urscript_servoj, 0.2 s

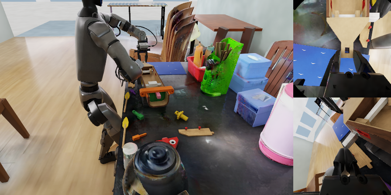R joints -37 -51 86 -23 82 -12 -9, 164 36 73, 36 84 -40, 50 -53 -68, 0. L joints -82 60 -97 21 -38 -4 -57, 280 118 93, -11 -47 -87, -98 22 1, 28. Camera -124 -886 519, 33 78 -54, 92 -39 0
servoj([-0.6449, -0.8957, 1.4954, -0.3931, 1.4283, -0.2113, -0.1546]) # right
rq_move(255) # right
servoj([-1.4237, 1.0493, -1.6881, 0.3643, -0.6691, -0.0743, -1.0003]) # left
rq_move(168) # left

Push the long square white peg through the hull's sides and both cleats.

servoj([-0.6618, -0.9042, 1.4680, -0.3806, 1.4470, -0.2220, -0.1697]) # right
servoj([-1.4151, 1.0443, -1.6935, 0.3687, -0.6685, -0.0884, -1.0140]) # left
rq_move(255) # left
